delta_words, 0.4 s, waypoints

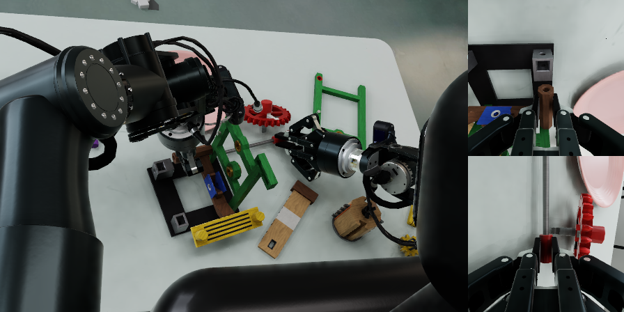R 328 828 502, -51 69 52, -28 -70 66, 15. L 128 797 426, 22 97 14, -39 -5 92, 19. Camera 857, 23 85 47, 96 -27 0

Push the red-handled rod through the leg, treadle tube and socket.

R right 0 close 15 L down 17 near 1 tipaway 0 close 15
